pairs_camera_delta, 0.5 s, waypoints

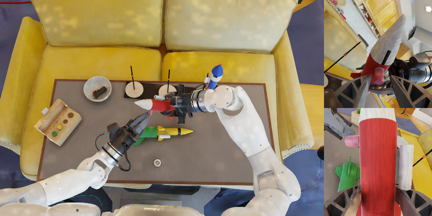R 9 -6 1180, -75 9 66, 0 -99 13, 42. L -57 31 1127, 67 -73 14, 40 20 -90, 27. Camera 1459, 2 -41 -91

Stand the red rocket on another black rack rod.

R: position x=-35 y=-8 z=-11 rotation rx=-8.5 ry=-2.2 rz=+3.2 grip=-42 | L: position x=-33 y=-14 z=+0 rotation rx=+14.7 ry=-2.5 rz=+1.5 grip=+24
